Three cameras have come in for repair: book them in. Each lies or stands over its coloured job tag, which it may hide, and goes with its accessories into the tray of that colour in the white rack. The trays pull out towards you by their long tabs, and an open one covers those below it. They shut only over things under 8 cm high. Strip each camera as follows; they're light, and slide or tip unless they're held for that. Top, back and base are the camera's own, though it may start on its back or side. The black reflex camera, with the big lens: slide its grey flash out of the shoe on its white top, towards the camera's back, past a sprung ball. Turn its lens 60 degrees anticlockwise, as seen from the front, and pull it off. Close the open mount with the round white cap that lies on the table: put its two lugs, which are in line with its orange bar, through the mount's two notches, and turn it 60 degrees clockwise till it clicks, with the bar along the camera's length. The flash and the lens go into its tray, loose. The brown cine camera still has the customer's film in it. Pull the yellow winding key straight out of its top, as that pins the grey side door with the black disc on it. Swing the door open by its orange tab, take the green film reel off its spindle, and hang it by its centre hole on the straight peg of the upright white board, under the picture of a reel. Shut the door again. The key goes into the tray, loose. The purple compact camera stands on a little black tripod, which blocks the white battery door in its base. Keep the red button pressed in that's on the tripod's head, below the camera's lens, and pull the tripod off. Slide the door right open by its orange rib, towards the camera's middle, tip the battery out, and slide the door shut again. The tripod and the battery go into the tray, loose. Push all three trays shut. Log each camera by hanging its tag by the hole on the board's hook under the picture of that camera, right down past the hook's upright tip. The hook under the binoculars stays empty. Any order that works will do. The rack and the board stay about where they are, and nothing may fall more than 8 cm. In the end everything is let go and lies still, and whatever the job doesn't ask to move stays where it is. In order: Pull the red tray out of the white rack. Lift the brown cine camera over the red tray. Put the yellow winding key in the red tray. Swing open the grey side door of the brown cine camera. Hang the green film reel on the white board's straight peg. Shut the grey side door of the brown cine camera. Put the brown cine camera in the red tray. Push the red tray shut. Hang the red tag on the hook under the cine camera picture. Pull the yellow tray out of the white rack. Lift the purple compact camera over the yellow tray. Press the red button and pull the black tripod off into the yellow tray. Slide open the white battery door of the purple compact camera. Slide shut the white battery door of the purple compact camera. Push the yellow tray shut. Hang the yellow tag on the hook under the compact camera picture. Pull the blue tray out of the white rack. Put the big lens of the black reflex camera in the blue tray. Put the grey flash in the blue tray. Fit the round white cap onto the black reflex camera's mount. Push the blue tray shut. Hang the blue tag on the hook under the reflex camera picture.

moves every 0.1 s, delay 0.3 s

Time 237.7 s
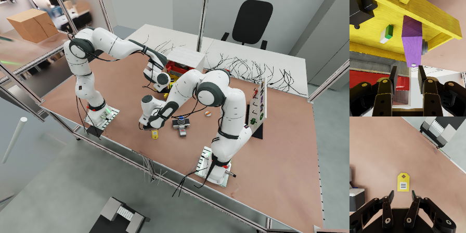C553 R456755404500600500401500483059e541613374 L478708495501566575400503500033e372606456

L463523494500517501487
L466523495501515500487
L466526495501515499494
L467529493501516499494
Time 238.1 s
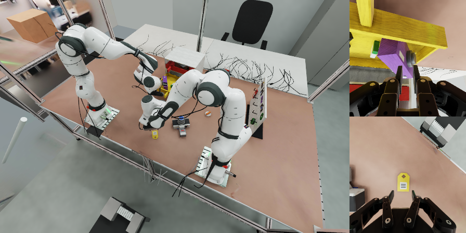C553 R456755404500600500401500483059e541613374 L468716494514567573402500518013e361602454

L473525494501514499494
L478522495501513499500
L485518496501513499500
L496512503501510499500
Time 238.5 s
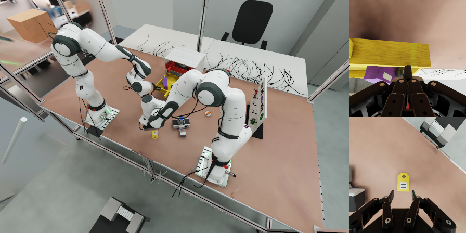C553 R456755404500600500401500483059e541613374 L458725492526566571406500535000e355601453

L503508511500505499500
L509505517
L514506520
L518507523
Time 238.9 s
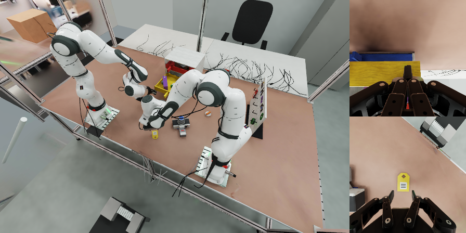C553 R456755404500600500401500483059e541613374 L453732491535564568412498547000e354600453

L523507526
L529507533
L532507539
L531507538
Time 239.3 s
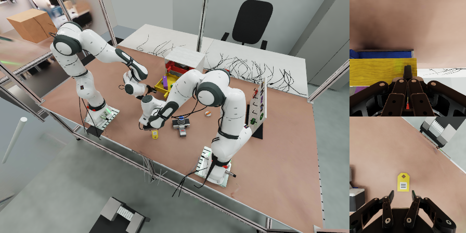C553 R456755404500600500401500483059e541613374 L454732496536563569412499548000e355601455

L533506543
L535506545
L532506542
L534506544
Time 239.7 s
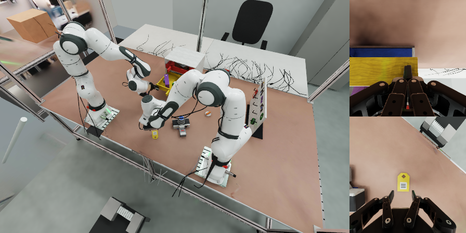C553 R456755404500600500401500483059e541613374 L459732506536564568412500547000e360602459

L535506546
L532506542
L534506545
L535506547
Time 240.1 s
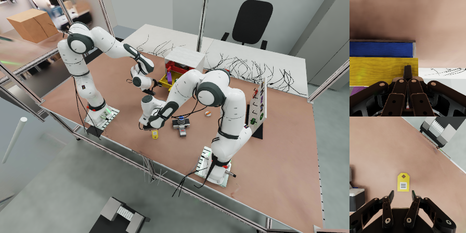C553 R456755404500600500401500483059e541613374 L464732515536564568411501546000e364604463

L533505544
L532505543
L530505539
L526505532
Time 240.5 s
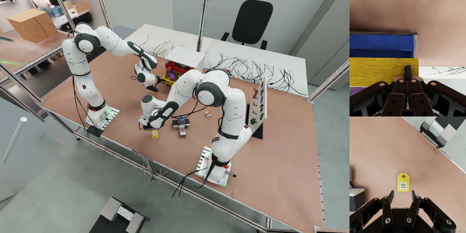C553 R456755404500600500401500483059e541613374 L470733526536564568411501546000e369606468

L525505529
L523505526
L521505525
L519504521
